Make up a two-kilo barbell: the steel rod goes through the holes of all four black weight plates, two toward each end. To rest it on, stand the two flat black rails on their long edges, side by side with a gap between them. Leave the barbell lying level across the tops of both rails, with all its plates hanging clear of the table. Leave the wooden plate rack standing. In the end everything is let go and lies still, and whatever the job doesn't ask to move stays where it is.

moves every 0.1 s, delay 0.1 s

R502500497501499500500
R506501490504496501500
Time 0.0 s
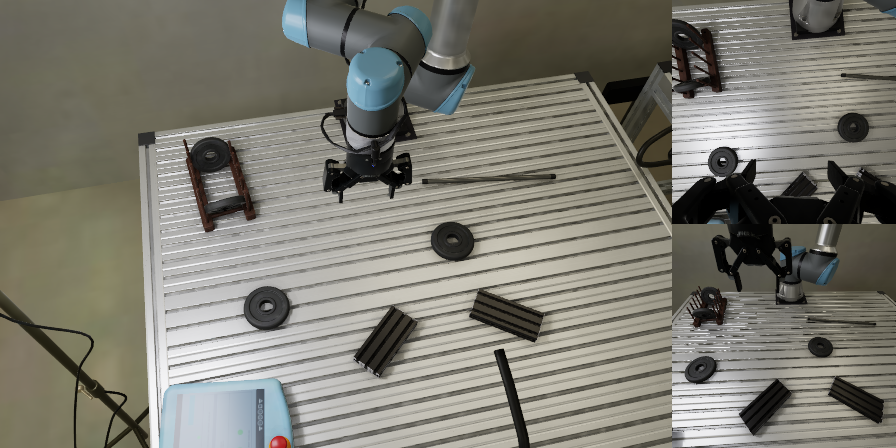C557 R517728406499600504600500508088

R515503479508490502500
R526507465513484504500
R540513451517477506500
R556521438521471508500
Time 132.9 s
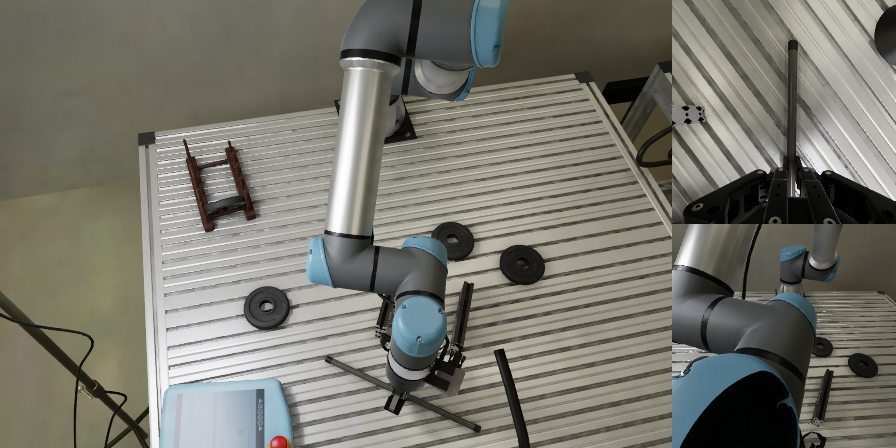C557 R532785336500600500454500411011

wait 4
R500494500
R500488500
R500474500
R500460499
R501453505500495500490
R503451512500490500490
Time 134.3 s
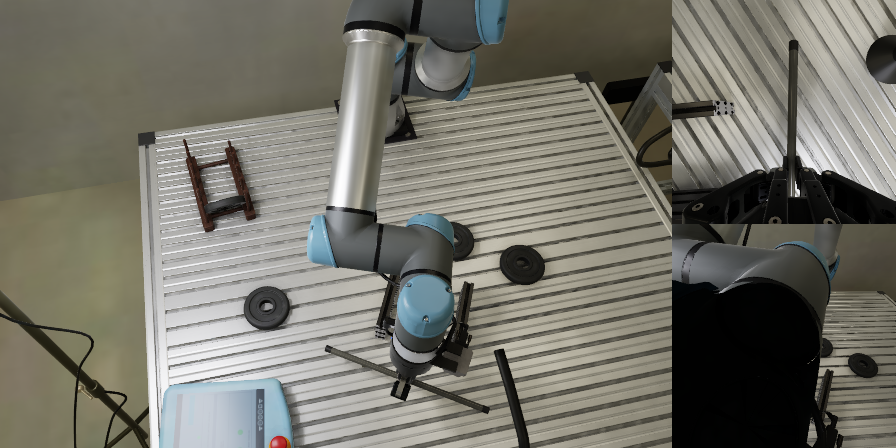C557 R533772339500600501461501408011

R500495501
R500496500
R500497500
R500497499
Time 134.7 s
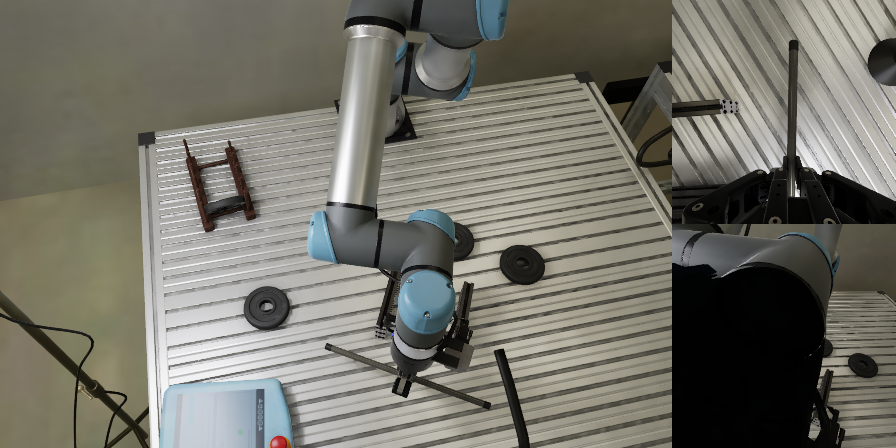C557 R534771339500600501462501408011

R499498499
hold
hold
hold
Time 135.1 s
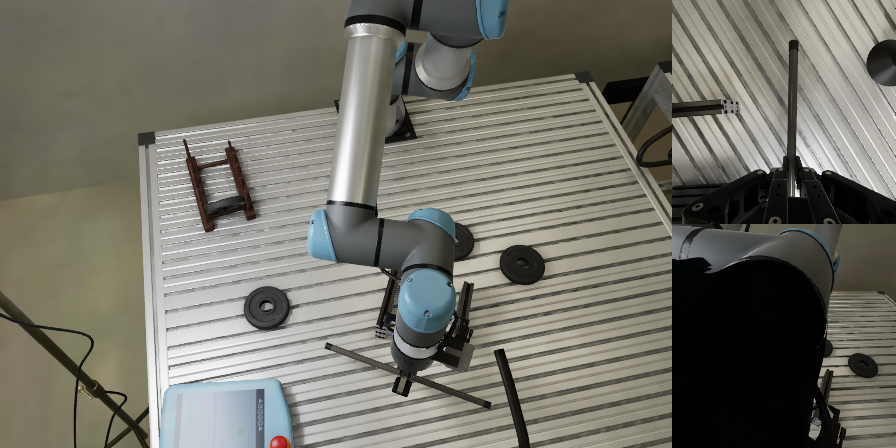C557 R534770339500600501462501408011

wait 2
R502499507500499500490
R509494527500498500490
R517488555500496500490
R526484583500494500490
R531484602500492500490
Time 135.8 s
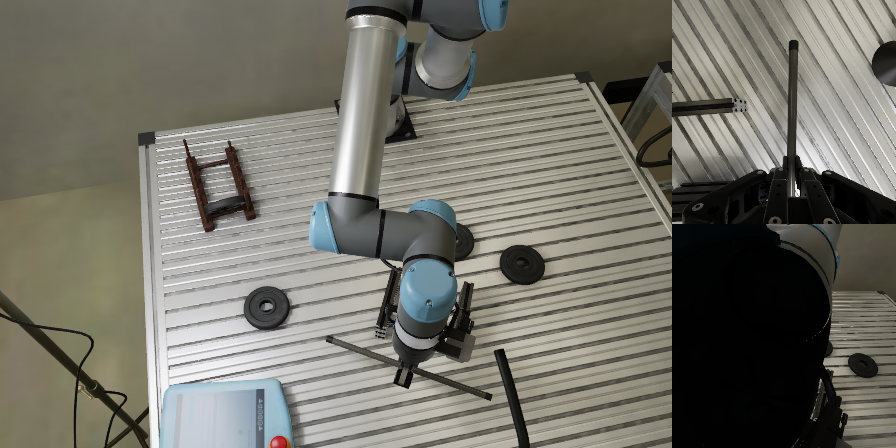C557 R535768345500600500463500407011

R531487606500492500490
R525492591500493500490
R518496565500495500490
R511499540500497500490
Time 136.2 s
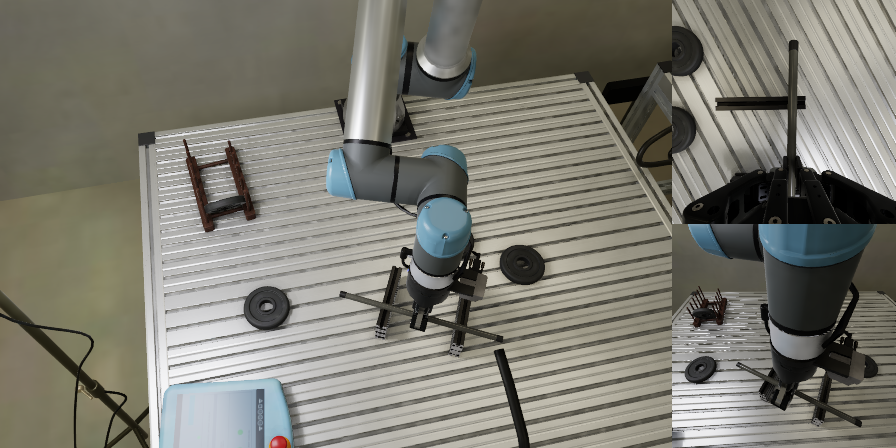C557 R542765368500600500468500405011

R506500522
R504501511
R502501506
R502501503
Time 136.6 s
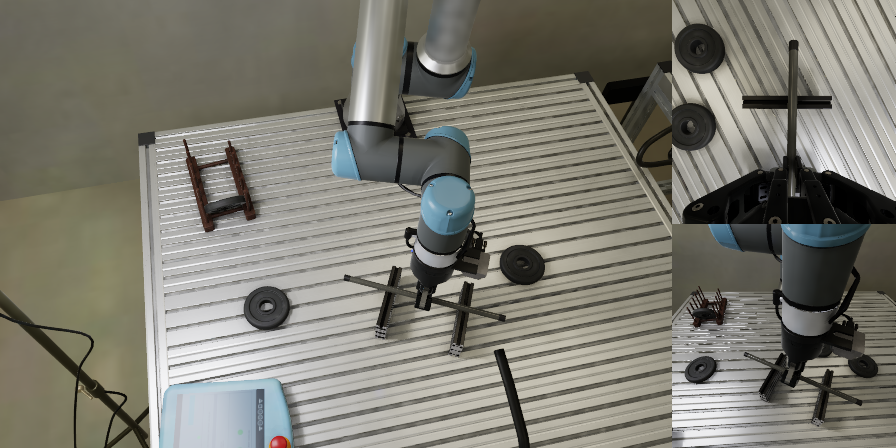C557 R544764375500600500470500405011

R501501502
hold
hold
hold
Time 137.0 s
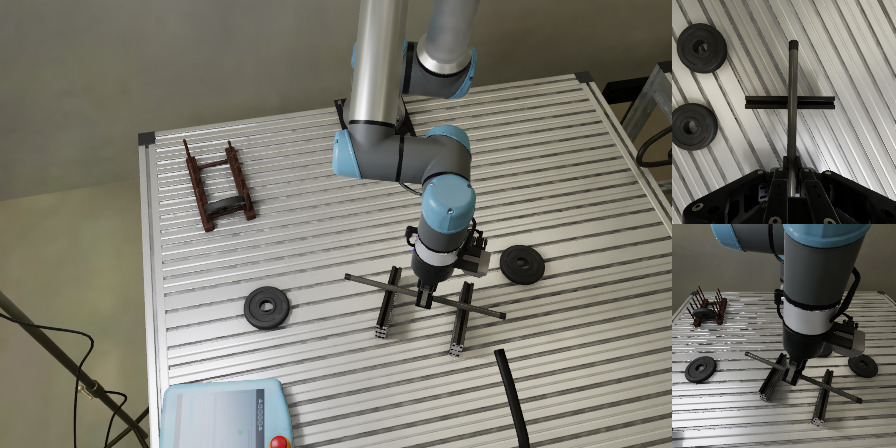C557 R545765375500600500470500405011

hold
R499505500
R499510500
R498513500
R498515501
R498513501
R498511501
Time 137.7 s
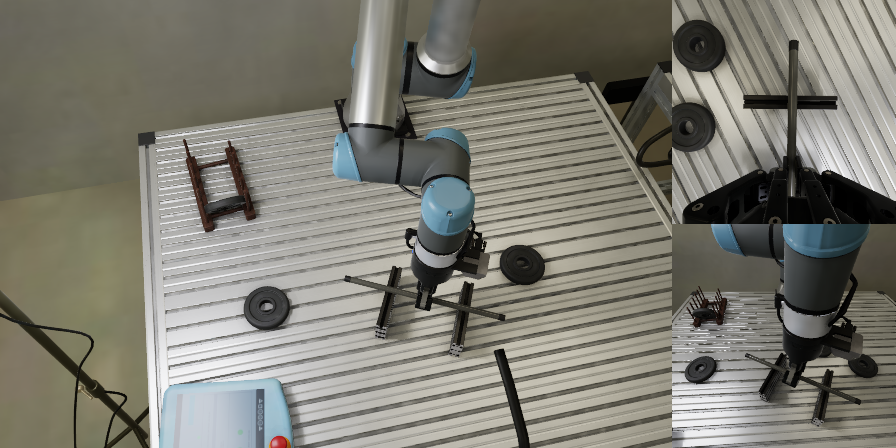C557 R544767375500600500470500404011

R499509501
R499507500
R499506500
R499505500
